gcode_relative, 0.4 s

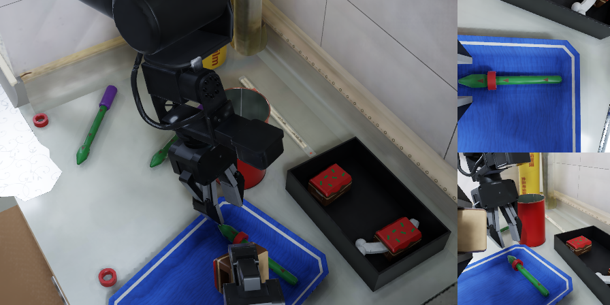R 301 -100 194, 38 80 -46, -20 -42 -89, 42. L 371 56 83, 9 -27 -96, -95 -31 0, 33. Camera 90 -409 829, 35 55 -76, 85 -53 0

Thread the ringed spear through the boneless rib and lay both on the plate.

T1 G91 G1 X0.0 Y0.0 Z0.0 A0.0 B0.0 C0.0 S0.0
T2 G91 G1 X2.3 Y-11.8 Z-38.8 A-0.7 B-0.1 C0.4 S34.0
